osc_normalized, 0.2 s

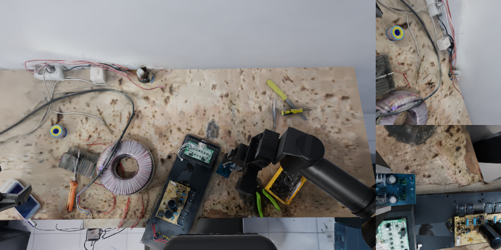R 296 -115 116, -12 33 -94, 43 87 25, 43. L 255 535 256, 70 -41 -58, -50 -86 0, 107. Camera 212 39 1026, 24 0 -97, 0 -100 0

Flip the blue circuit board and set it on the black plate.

[0.054, 0.009, 0.093, 0.063, -0.225, 0.009, 0.48, 0.000, 0.000, 0.000, 0.000, 0.000, 0.000, -1.00]
